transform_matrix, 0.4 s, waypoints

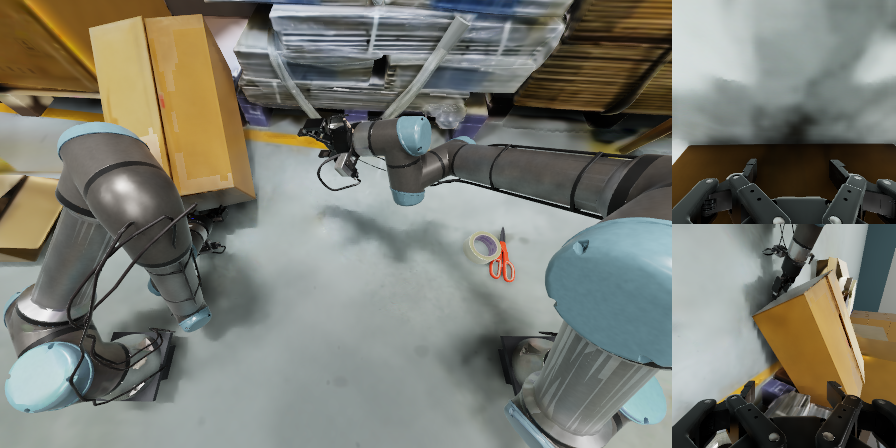R 558 73 322, 39 77 -50, 4 53 85, 87. L 499 472 42, 79 18 -59, -23 97 0, 87. Camera 74 -8 854, 41 1 -91, 1 -100 -1
right matrix: -0.918 0.040 0.394 0.558 0.353 0.530 0.771 0.073 -0.178 0.847 -0.501 0.322; gripper: 0.087
left matrix: -0.574 -0.226 0.787 0.499 -0.131 0.974 0.184 0.472 -0.808 0.003 -0.589 0.042; gripper: 0.087

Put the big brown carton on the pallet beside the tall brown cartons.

right matrix: -0.918 0.041 0.394 0.558 0.354 0.530 0.770 0.073 -0.177 0.847 -0.502 0.323; gripper: 0.088
left matrix: -0.566 -0.226 0.793 0.504 -0.133 0.974 0.183 0.474 -0.814 -0.002 -0.581 0.029
